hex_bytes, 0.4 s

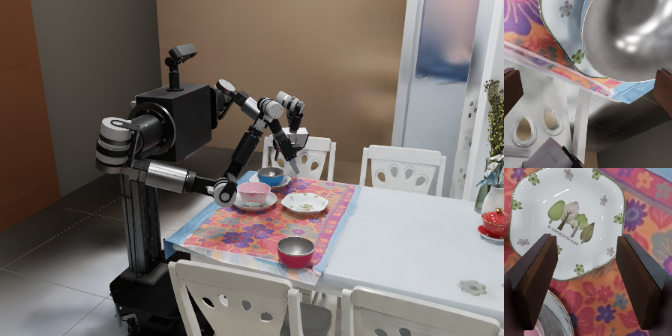R 169 627 1712, 42 90 15, 17 8 -98, 33. L 149 692 2030, -18 90 41, -96 -7 -27, 73. Camera 836, 0 34 94, 100 0 0

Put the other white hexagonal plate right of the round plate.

6D7958B3BACC575AE68E8800800800800800800029
